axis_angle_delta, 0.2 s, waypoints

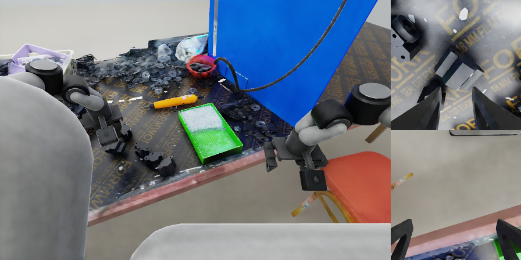R 351 -187 89, 1 -2 -100, 1 100 -2, 90. L 475 322 75, 0 -1 -100, -45 89 -2, 33. Base. Camera 64 63 537, 69 -1 -72, 0 -100 1

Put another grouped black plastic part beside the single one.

right position: 0.0 0.0 0.0; rotation: -0.30 0.78 -0.55 0.1
left position: 0.0 -0.3 -0.2; rotation: 0.00 0.03 1.00 13.3; gripper: 4.7
base: 0.0 0.0 0.0
